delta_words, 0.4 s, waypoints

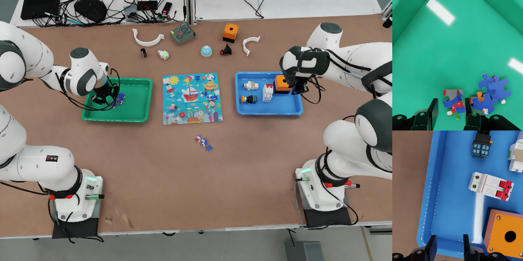R 432 924 622, -1 100 0, -18 0 98, 36. L -451 1043 636, 0 100 0, 80 0 60, 36. Camera 1076, -1 91 41, 100 1 0

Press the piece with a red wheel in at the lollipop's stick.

R right 0 tipaway 0 open 1 L right 1 down 6 away 4 tipaway 0 close 1
